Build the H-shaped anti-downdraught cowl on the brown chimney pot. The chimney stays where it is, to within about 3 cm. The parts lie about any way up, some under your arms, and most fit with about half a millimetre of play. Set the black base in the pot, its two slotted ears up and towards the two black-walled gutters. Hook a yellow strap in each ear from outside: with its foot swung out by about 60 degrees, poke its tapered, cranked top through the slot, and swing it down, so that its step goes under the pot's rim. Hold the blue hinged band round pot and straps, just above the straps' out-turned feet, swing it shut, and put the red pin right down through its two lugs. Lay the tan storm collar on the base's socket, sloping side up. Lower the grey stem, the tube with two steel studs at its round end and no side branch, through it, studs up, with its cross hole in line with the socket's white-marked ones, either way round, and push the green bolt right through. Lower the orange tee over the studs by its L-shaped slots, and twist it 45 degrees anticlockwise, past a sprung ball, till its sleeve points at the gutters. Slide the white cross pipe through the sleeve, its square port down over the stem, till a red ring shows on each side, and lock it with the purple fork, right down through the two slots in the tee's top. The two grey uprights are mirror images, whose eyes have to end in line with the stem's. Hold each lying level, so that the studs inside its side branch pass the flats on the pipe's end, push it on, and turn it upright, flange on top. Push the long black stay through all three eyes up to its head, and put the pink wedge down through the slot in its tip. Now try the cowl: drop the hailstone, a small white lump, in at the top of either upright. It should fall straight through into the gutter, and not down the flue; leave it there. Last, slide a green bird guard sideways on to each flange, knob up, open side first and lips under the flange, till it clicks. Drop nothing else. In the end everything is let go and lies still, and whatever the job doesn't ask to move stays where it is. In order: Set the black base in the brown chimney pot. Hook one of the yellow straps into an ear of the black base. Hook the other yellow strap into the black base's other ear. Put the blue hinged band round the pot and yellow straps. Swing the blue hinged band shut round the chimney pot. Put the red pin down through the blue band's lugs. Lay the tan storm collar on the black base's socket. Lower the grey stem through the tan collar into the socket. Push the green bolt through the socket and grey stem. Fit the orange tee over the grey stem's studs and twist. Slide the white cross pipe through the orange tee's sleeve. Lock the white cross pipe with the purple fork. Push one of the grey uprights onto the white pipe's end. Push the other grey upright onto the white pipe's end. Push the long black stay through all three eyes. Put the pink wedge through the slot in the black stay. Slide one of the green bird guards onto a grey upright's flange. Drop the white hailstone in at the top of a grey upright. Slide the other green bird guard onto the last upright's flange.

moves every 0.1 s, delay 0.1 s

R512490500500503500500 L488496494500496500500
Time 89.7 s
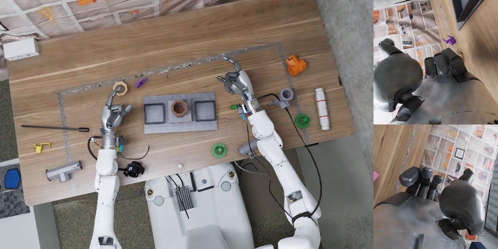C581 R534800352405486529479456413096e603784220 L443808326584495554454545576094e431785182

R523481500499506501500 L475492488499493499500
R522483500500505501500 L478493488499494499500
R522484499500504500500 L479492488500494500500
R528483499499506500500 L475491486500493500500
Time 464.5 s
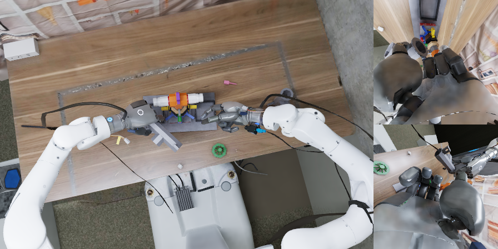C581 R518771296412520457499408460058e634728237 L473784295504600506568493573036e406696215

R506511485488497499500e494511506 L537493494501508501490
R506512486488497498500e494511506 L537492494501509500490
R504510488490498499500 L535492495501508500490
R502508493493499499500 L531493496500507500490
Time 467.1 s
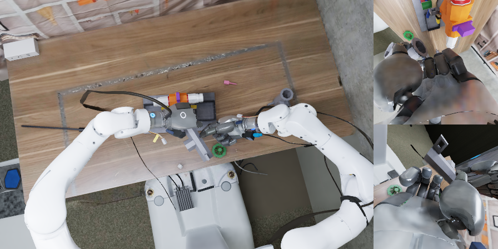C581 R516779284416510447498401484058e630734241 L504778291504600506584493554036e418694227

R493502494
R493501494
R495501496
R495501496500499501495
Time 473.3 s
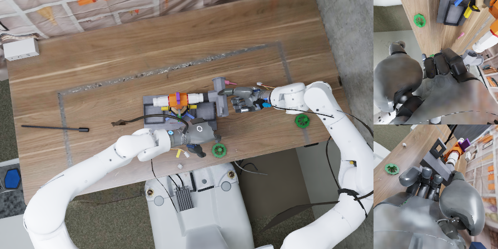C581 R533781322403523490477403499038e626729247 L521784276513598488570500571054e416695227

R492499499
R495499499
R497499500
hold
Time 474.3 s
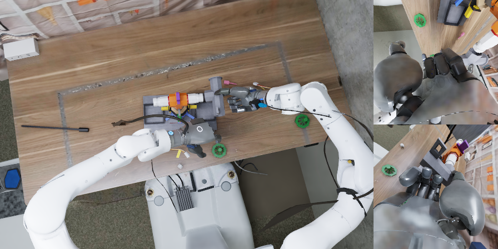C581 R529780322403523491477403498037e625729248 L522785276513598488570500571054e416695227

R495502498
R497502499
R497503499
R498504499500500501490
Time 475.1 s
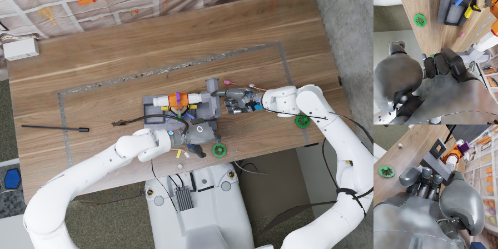C581 R527782321403522491478403497037e625730248 L522785276513598488570500571054e416695227

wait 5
R500502500500500504490
R500503500500500507490
R501505500499500508490
R500505500499500508490
R500505500499500509490
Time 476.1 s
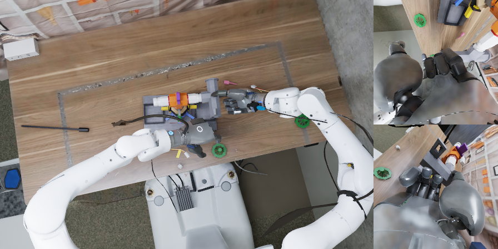C581 R527783321401513491487401497037e627732246 L522785276513598488570500571054e416695227

R500505500499500509490
R500505500498500508490
R500505500498501508490
R499503501499501506490
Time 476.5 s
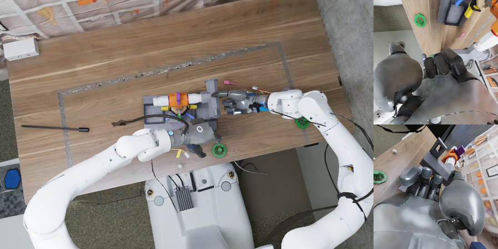C581 R526784321400501490499400498037e628735244 L522785276513598488570500571054e416695227

R498503500499500504490
R497501500
R495500500
R496500500
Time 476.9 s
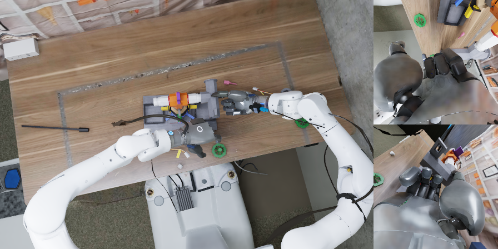C581 R526785321401496491504400499037e628736243 L522785276513598488570500571054e416695227

R498500500
hold
hold
R496499500
R493499500500500499490
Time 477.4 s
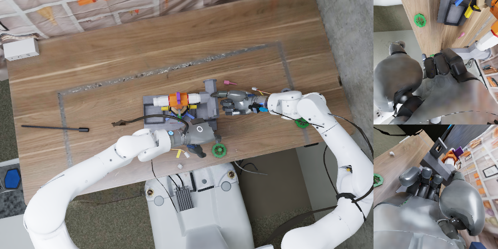C581 R525785321401496491504400499037e627736243 L522785276513598488570500571054e416695227

R492499499
R492499499
R493499499
R494499499
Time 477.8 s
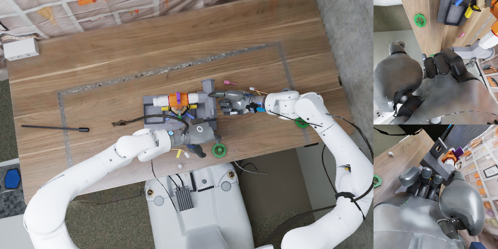C581 R523785321400497491503400499037e627737244 L522785276513598488570500571054e416695227

R500500500
R500500500
hold
hold
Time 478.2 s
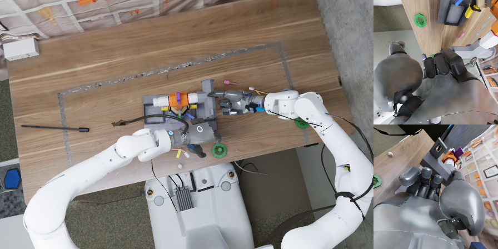C581 R523785321400497491503400499037e626737244 L522785276513598488570500571054e416695227

hold
R498499500
R497499500
R497499500501499499490
R496499500
R497499500
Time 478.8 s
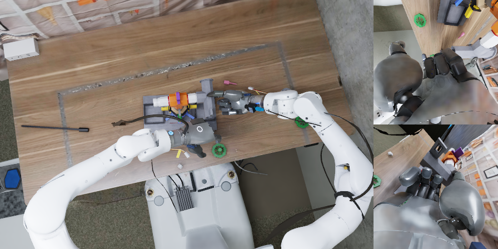C581 R522784321401498490502400499037e626737245 L522785276513598488570500571054e416695227

hold
R500500500
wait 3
R500500500504500500490
R500500500509499501490
R500500499511499501490
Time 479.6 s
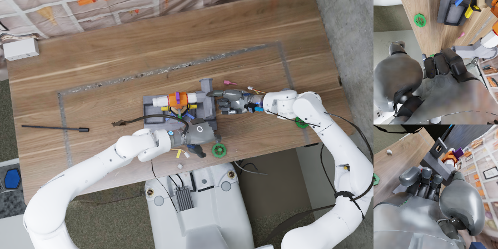C581 R522784322401499489502400494037e627737244 L522785276513598488570500571054e416695227

R500501499510499501490
R500501498510500501490
R501501498510500501490
R501501498510500501490
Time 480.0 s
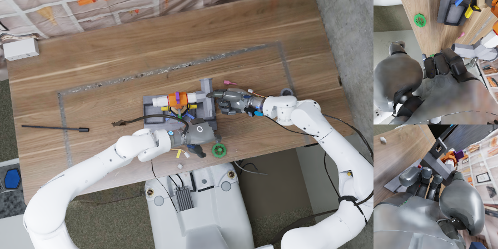C581 R521784322401499488503402479037e630737240 L522785276513598488570500571054e416695227

R501501498510500502490
R500501498511500502490
R501502498511500502490e506508487
R501502498514500502490e506510485
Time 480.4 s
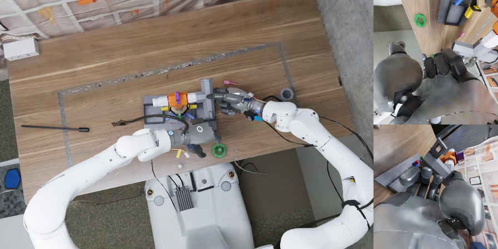C581 R521784322401499488506407464037e632738236 L522785276513598488570500571054e416695227

R501502498516501502490
R501502497516501503490
R501503497516500503490
R501503497516500502490
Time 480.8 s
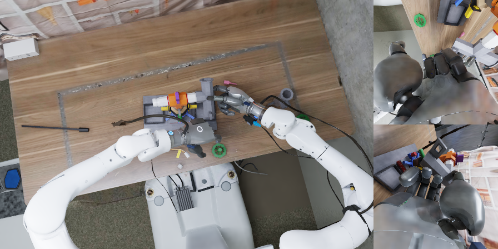C581 R521784322401499488508418444037e634742231 L522785276513598488570500571054e416695227

R500503498516500502490
R500503498516500503490e498520490
R500504499515500503490e496523491
R501503499515501503490
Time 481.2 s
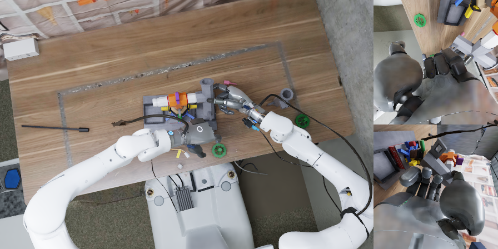C581 R521785322401499487510434426037e634747228 L522785276513598488570500571054e416695227

R501502500516501503490
R501503500516501503490
R500504501516501503490
R500503501516500503490
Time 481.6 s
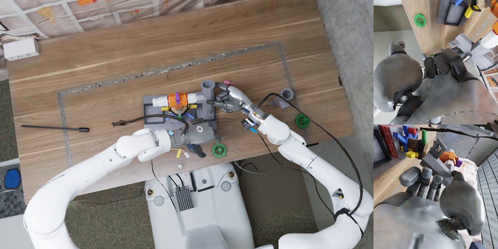C581 R521785322401499487512454412037e631755226 L522785276513598488570500571054e416695227

R501503501516500503490
R501502501516501503490
R501503502516501503490
R501502502516501503490
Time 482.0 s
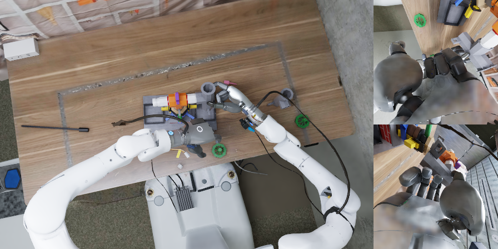C581 R521785321401499487513477404037e624764226 L522785276513598488570500571054e416695227

R500502503516501502490
R500501503514501502490
R501501503511500502490
R501501503506500501490
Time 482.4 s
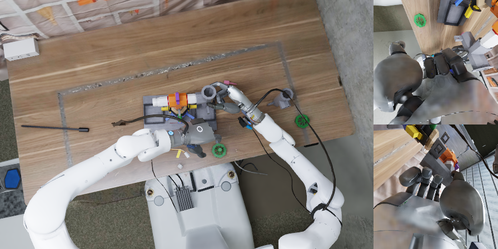C581 R521786322401499487513498401037e616771228 L522785276513598488570500571054e416695227

R500500503
hold
hold
hold
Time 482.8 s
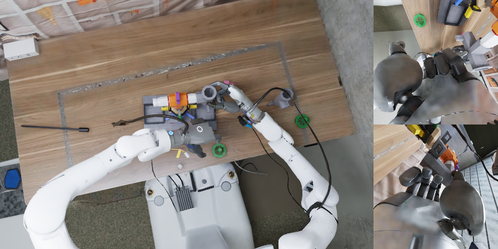C581 R521786322401499487513502401037e613773230 L522785276513598488570500571054e416695227

R500500501500500500514
hold
R500500502500500500507
R500500502
R500500502500500500506
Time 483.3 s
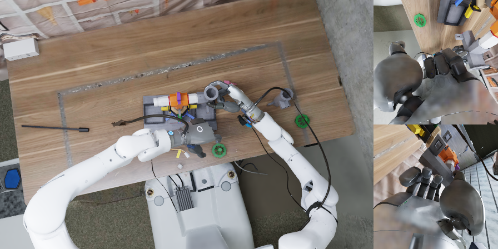C581 R521786323401499487513502401044e613773230 L522785276513598488570500571054e416695227

R500500502500500500508
R500500501500500500511
R501500500500500500508
hold
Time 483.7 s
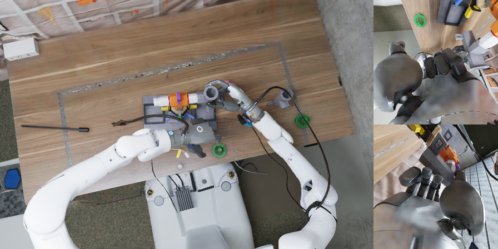C581 R521786323401499487513502401052e612773230 L522785276513598488570500571054e416695227

hold
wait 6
R511496499 L492495503496498498500
R522492497 L483491507491495496500
R531488496501500499500 L475489513489492495500
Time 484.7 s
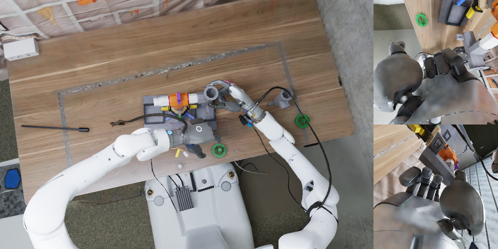C581 R524785323401499487513502401054e614772230 L520783276515597483569502572054e415696226

R533486494502499497500 L473490514489492495500
R527488495502500497500 L479492511492494496500
R518489497505498492500 L477491512490493496500
R511488497507496486500 L473488512487491494500
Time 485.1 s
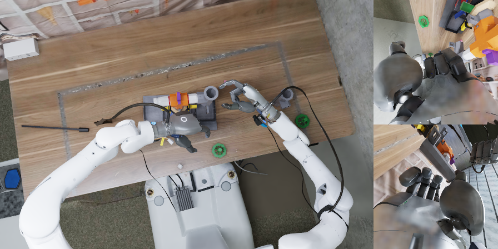C581 R535781321401503486514503401054e622766227 L512779280524593471563508577054e412698223

R512486502509496483500 L466487516486490494500
R513485503510496483500 L466488515486490494500
R515491504509496483500 L467487515486490494500
R518493505508497483500 L467488515486490493500
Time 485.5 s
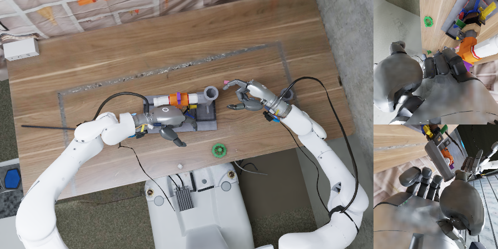C581 R539778320406527481522510403054e629756228 L501773285537582457554519582054e409701221

R521496506508498482500 L467488515486491493500e492514493
R523499507508498482500 L467489514486491494500
R527503508507498482500 L469486515486490494500
R530506510506499482500 L469485515487490494500
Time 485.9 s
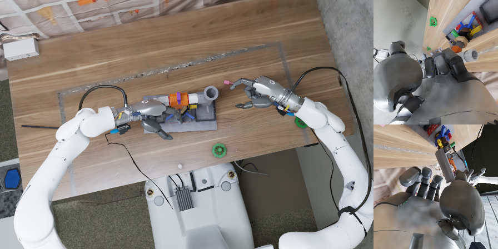C581 R548779321417552481529513405054e633747229 L489767290551567446546532583054e407705219

R533508512506499482500e503491500 L469487514487491494505
R534510512506499483500e501495500 L469488513487491494505
R523504510504501490500 L479493509492494497500
R522506508503501491500 L481493509493494497500
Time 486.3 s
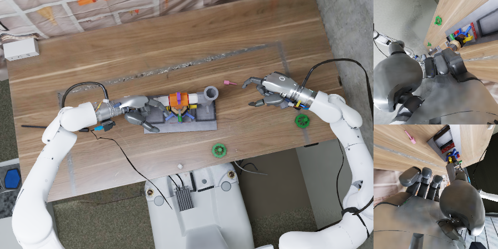C581 R560784324432571484534512407054e634743230 L478762295562552442539544581058e406707217

R528511508503500488500 L480489509490494495500
R529511509503501488500 L478491509491493496500
R529509509503501489500 L480492509492494496500
R531512508503501488500e499502500 L480490509491494496500
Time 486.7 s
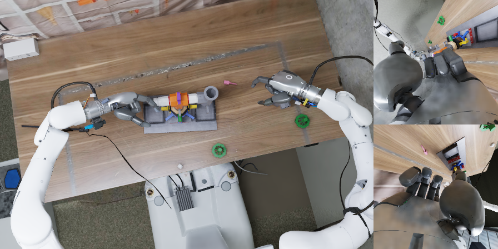C581 R570789326444582486536509407054e635741230 L471758298570541441535552578058e405708217

R533512509503502488500e499503500 L480491509491494496500
R531511509503502490500 L484492507493495497500
R532512508502502489500 L486494506494496497500
R532512508502502489500 L488494505495496498500
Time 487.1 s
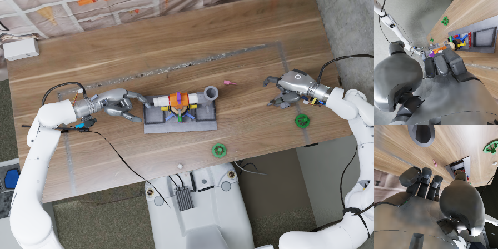C581 R583795329459591490536506407054e635741230 L465755301576530442533559574058e405708217

R531509508502502490500 L493497504497498499500
R529508507502502491500 L497498501
R524507506501501493500e497504502 Le498503498
R519505504501501494500e497506502
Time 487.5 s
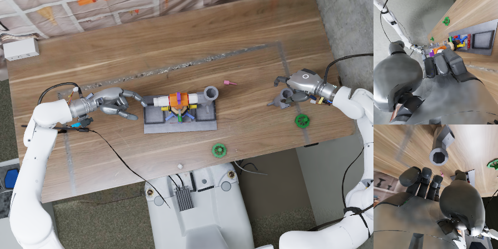C581 R595800330472596492534502406054e635740231 L462754302577527443532561572058e405708217

R511501505501501497500 L499498500
R509501504501501498505 L500498500
R509502503501501498505
R508501503501501498500
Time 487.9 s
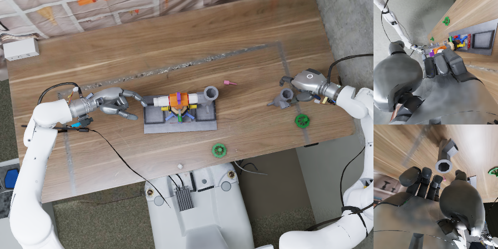C581 R600802331478597492534500406057e634741231 L462754302578527443532561572058e405709217

R507501502501501498500
R507501502501501498500
R508501502501500498500e497506501
R507501502500500498500e496507502
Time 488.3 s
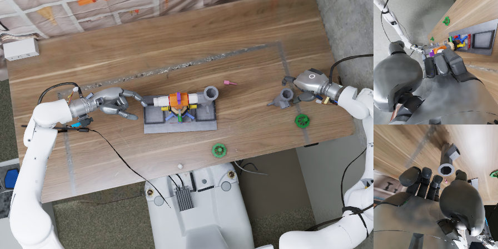C581 R604803332481598493533500406058e634741231 L462754302578527443532561572058e405709216

R503499503
R500499503
R499499502
R499499501
